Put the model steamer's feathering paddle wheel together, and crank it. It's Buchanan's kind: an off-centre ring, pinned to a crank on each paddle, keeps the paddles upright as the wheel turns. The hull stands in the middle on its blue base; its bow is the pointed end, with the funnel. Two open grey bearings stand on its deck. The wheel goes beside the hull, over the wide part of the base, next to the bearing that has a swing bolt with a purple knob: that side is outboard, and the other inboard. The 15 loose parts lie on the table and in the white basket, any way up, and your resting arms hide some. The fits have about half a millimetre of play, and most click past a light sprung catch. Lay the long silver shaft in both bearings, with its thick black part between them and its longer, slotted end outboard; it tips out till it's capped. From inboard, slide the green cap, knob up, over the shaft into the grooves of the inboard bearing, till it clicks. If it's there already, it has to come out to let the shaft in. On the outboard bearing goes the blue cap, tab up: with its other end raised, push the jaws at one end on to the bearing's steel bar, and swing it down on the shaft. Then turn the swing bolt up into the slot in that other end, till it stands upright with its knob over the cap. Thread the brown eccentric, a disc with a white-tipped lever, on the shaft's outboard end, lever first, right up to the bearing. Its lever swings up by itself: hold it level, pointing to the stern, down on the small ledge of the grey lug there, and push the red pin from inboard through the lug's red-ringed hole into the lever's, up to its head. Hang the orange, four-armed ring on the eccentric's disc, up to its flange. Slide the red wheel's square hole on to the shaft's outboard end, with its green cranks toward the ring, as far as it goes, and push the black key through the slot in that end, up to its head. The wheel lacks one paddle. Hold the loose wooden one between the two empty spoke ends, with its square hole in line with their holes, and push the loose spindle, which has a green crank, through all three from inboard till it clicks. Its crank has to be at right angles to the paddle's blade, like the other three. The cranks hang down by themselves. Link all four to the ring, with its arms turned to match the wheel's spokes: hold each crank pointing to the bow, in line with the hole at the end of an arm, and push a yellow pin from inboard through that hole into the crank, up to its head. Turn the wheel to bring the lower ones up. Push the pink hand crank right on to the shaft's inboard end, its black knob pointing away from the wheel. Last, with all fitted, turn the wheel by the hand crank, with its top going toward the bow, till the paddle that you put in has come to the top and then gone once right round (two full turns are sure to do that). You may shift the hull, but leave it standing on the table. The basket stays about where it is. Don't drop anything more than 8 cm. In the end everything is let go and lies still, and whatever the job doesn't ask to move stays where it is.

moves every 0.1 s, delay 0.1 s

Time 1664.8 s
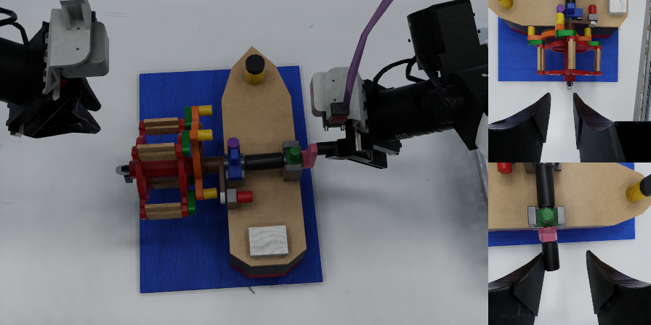C568 R525684334423563508495481598046 L463657328576565504507498400023

R498506488495499499500
R500501488495499499500
R503497488495499500500
R507488488495499500500
R510479488495499500500
R514469487494498500500
R516462487495498500500
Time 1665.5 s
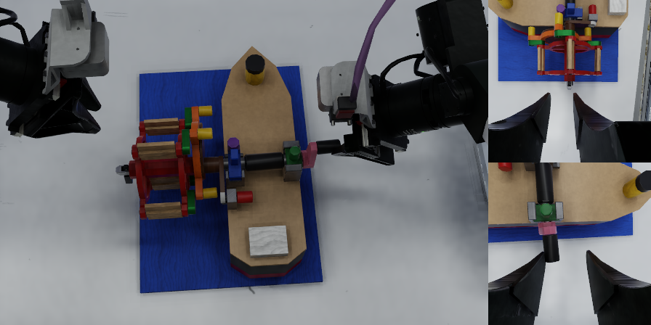C568 R527681334424564508495482598046 L463657328576565504507498400023

R518458487495498501500
R519462480491497501500
R517468474488496501500
R515472473486496501500
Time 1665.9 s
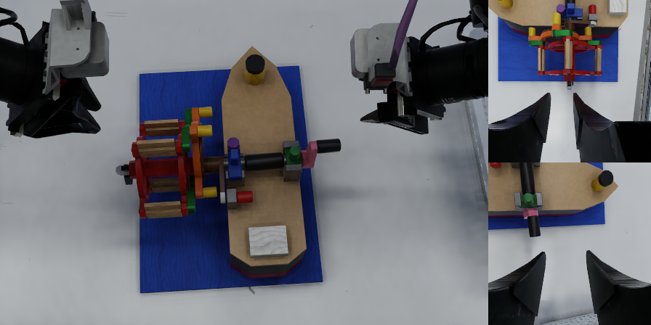C568 R534665338424563515497474596046 L463657328576565504507498400023

R510482472485496501500
R507488472485496502500
R501497471485496502500
R497502473486497503500
